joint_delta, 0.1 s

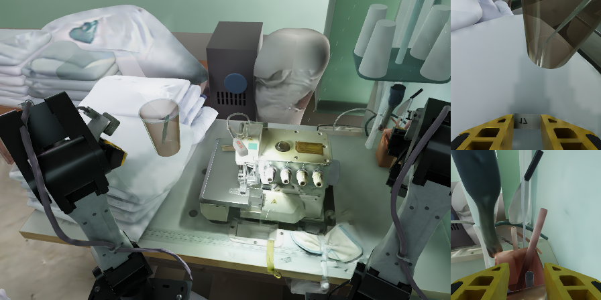R joints -26 105 35 59 -13 -3, 430 -390 146, 96 -22 -18, -22 -97 0, 28. L joints 46 88 57 -50 54 76, 289 336 162, 65 -49 -59, -58 -82 4, 21. Camera -252 -19 699, 72 12 -68, 11 -99 -5

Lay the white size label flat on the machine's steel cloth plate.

R487466488493482500501 L478432452460516560496
